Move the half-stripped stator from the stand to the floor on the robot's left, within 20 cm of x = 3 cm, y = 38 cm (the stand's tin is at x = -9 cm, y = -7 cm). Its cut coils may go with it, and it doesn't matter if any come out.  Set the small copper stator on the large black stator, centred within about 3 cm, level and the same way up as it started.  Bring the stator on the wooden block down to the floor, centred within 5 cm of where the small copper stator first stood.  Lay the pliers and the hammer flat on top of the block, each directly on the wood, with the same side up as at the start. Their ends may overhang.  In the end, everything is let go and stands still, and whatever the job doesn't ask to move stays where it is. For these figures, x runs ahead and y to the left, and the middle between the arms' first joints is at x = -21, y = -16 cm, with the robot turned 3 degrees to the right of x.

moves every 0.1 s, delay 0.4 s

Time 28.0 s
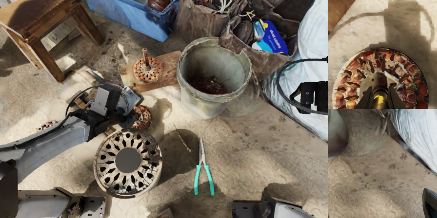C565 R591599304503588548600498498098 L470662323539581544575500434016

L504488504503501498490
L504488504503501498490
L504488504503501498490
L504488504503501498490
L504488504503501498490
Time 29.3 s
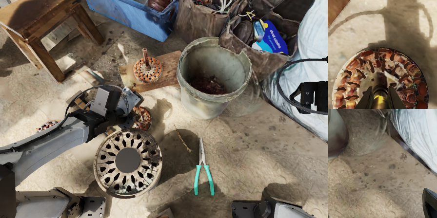C565 R591599304503588548600498498098 L470662321538582543576499435016

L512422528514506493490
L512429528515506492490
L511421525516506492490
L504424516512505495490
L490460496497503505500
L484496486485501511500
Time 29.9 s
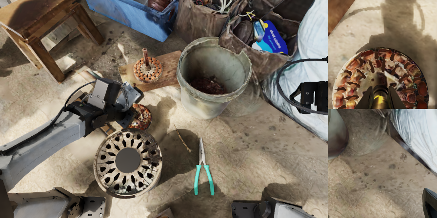C565 R591599304503588548600498498098 L472652322540582541574497432016

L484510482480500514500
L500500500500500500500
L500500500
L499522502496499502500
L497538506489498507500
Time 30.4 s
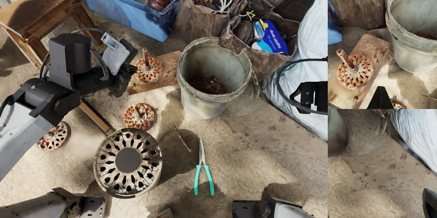C565 R591599304503588548600498498098 L479602331558553561569508428000

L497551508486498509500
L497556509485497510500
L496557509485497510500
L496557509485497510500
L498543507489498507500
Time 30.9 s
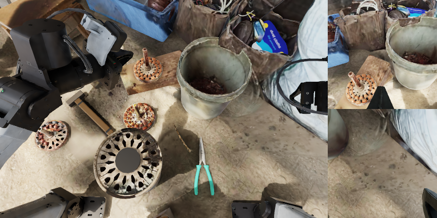C565 R591599304503588548600498498098 L479585329563540566568512428000

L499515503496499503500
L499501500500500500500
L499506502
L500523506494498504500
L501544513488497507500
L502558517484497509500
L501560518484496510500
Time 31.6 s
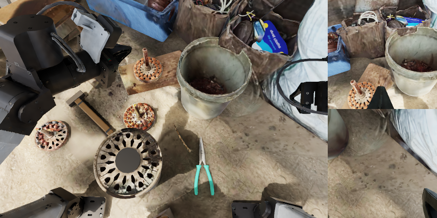C565 R591599304503588548600498498098 L479576327567531568567515427000

L501560518484496510500
L500560518484496510500
L500560518484496510500
L500560519484496510500
L500560519484496510500
L500560519484496510500
L500560518484496510500
L500560518484496510500
L500557517485496509500
L499555515485496509500
L499555515485496509500
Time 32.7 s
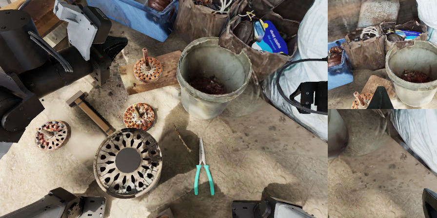C565 R591599304503588548600498498098 L480570325569524569567517427000

L499554515485496509500
L499554515485496509500
L499554515485496509500
L498554515486496509500
L498554515486496509500
L498550512487497508500
L498541509489497507500
L498536508490497507500
L498536508490497507500
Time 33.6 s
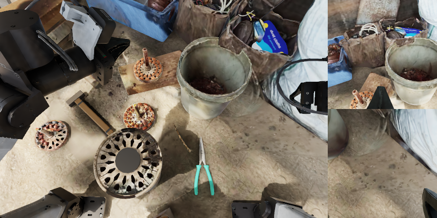C565 R591599304503588548600498498098 L480573326568527568567515427000

L497536508490497506500
L498534508491498506500
L498534508491498506500
L498534508491498506500
L496546506489498508540
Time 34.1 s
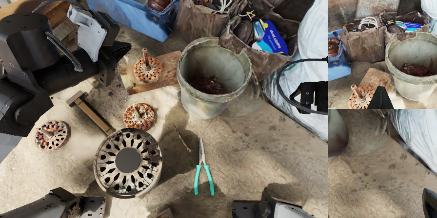C565 R591599304503588548600498498098 L480576327567531568567514427000

L493557504486497509540
L490571501483497511540
L487575498482496512516
L484574495483496512508
L485556497487496511500
L483555496487496511500
L483557496487496511500
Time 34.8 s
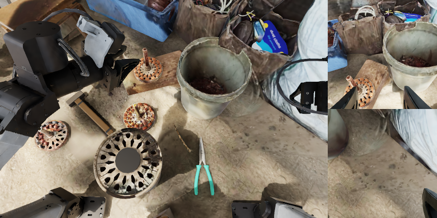C565 R591599304503588548600498498098 L480585327566538565567511426050

L480569493485496512500
L482563494486497512500
L481562493486497512500
L481560492486497512500
L479568490484497512500
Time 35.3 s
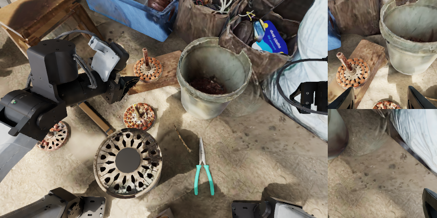C565 R591599304503588548600498498098 L477600324562549562567508426054

L481559490486497511500
L481559489486497511500
L482557489486497511500
L481558489486497511500
L483550491488498510500
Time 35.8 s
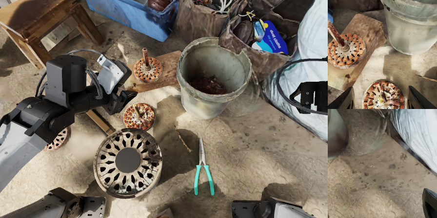C565 R591599304503588548600498498098 L473615322556560556568505427054

L484547492488498510500
L485546492488498510500
L485547492488498510500
L485547491488498509500
L486544492488498509500
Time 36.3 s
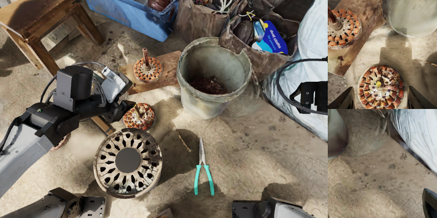C565 R591599304503588548600498498098 L471626319552567552569503427054

L487538493489498508500
L488537494490498508500
L488537493490498508500
L488539493489498509500
L489539493489499508500
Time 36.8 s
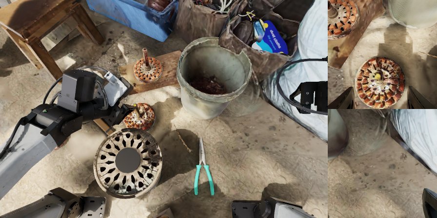C565 R591599304503588548600498498098 L470631319550571549569502427054

L489536493489499508500
L489533492491499507500
L489531492491499507500
L489530492491499507500
L489530492491499507500
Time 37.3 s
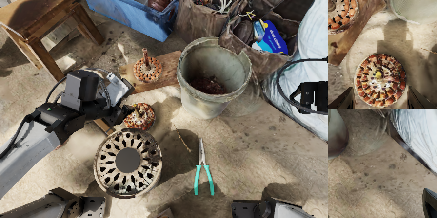C565 R591599304503588548600498498098 L469634319548574548569501428054

L489530492491499507500
L489529492491499507500
L489529492491499507500
L489527492492499506500
L490523492493499505500
L490522492493499505500
L491520493494499505500
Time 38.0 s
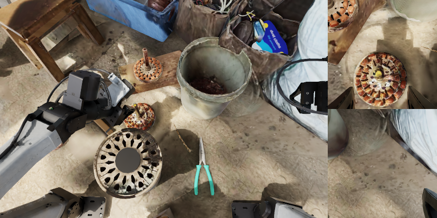C565 R591599304503588548600498498098 L469636319547575546569501428054

L491520493494499505500
L491520493494499505500
L492520493494499504500
L492520493494499504500
L493518493494499504500
L494514495495499503500
L494514495495499503500
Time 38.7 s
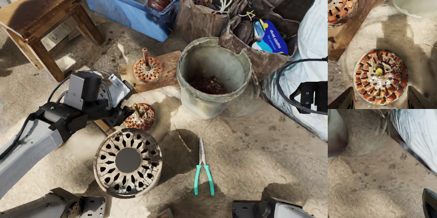C565 R591599304503588548600498498098 L468637319546576546569501428054

L494514495495499503500
L494514495495499503500
L494514495495499503500
L495512495496500503500
L497507496497500502500
L498503498
hold
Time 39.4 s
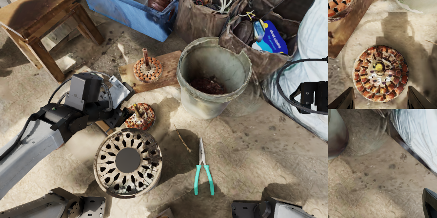C565 R591599304503588548600498498098 L468640318545578544570501428054

hold
hold
hold
L504509505
L508518509
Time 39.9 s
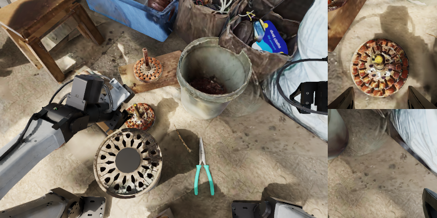C565 R591599304503588548600498498098 L466642317543580542570500428054

L513528516
L517531520
L515517518504500498500
L518512518505500497500
L519510520506500497500
L520514519505500497500
L518516517504500498500
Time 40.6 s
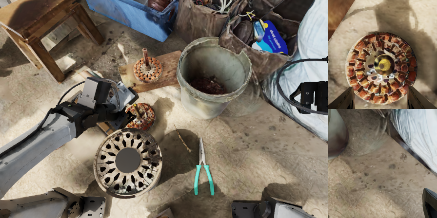C565 R591599304503588548600498498098 L467654320541583538570498429054

L516509514505500497500
L514504512505500497500
L512499509504500497460
L510497506503500497460
L508496504503500498464
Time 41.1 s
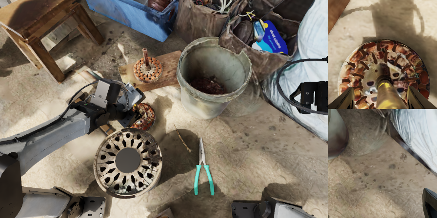C565 R591599304503588548600498498098 L471662324541583539570499428054

L504495507503498499484
L504495507503498498484
L505495507503499498485
L505495507503499498490
L508485512507499496490
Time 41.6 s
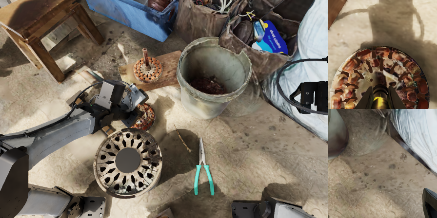C565 R591599304503588548600498498098 L474663325543582539568499427016

L511475518511499494490
L515465524514499492490
L518455530518499490490
L518456529518499490490
L518456529517499490490
L518456529517499490490
L517456529517499490490
L518456529517499490490
L518456529517499490490
L518456529517499490490
L518456529517499490490
L518456529517499490490
L517456529517499490490
L516457529517500490490
L516457529517501491490
L517458528517501491490
L517457528517502491490
L517457528517502491490
L517457528517502491490
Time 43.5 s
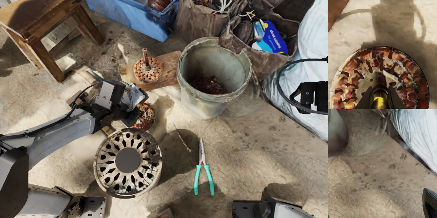C565 R591599304503588548600498498098 L474663325542582539570498429016

L518457528518502491490
L517457528518502491490
L517457528517502491490
L517457528517502490490
L518445529518502490490
L520432530520503489490
L520432529520503489490
L520435529520503489490
L521416528522504488490
L520420526521504488490
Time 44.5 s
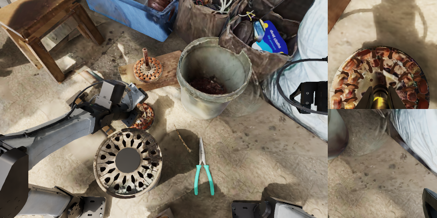C565 R591599304503588548600498498098 L474663326541582540571499429016

L520424525521504488490
L519432525521504488490
L520418523521505488490
L520423521520505488490
L520425521520505488490
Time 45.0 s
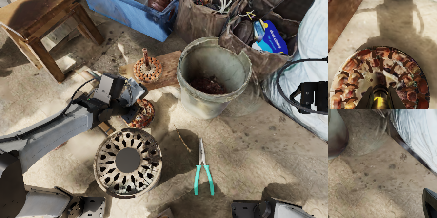C565 R591599304503588548600498498098 L474657327541582540571499430016

L520430522522504487490
L521412519522505487490
L521416519521505488490
L521418519521505487490
L521425520523505487490
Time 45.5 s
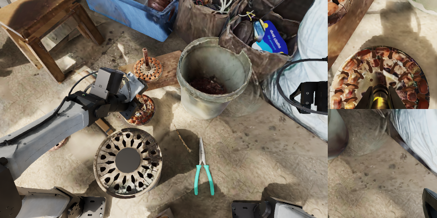C565 R591599304503588548600498498098 L475650328542581542571500430016

L521411517522506487490
L520416516521505487490
L520419516521505487490
L520427518522505487490
L520411513522506487490
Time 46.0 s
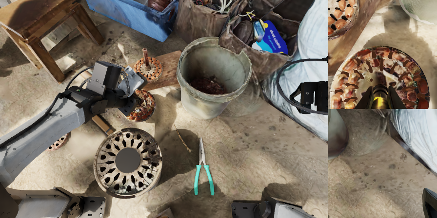C565 R591599304503588548600498498098 L475643329542580542571500429016

L520415512521506487490
L520417514522506487490
L520426515523505486490
L520410511523505486490
L519413510522505487490
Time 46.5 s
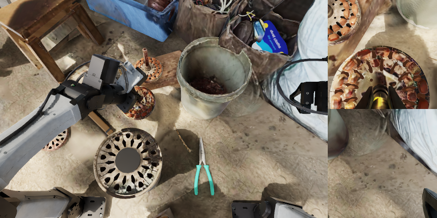C565 R591599304503588548600498498098 L476637329542580542570500429016

L519415512522505486490
L518423515523505486490
L517408510523505486490
L517413509522505486490
L517416510522505486490
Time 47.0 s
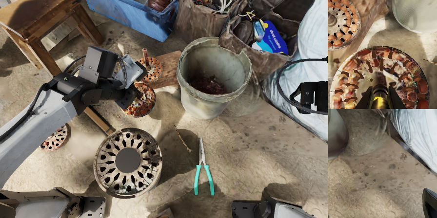C565 R591599304503588548600498498098 L477629328543580543570501428016

L518426512523505486490
L517411506523505486490
L517413505522505486490
L517414507523505485490
L517424511524504485490
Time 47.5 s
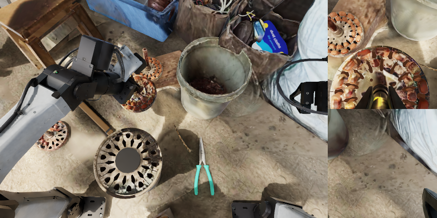C565 R591599304503588548600498498098 L478621329544578544570501428016

L516413504522504486490
L516416504522504486490
L516418505522505486490
L516429510523504486490
L515418503522504486490
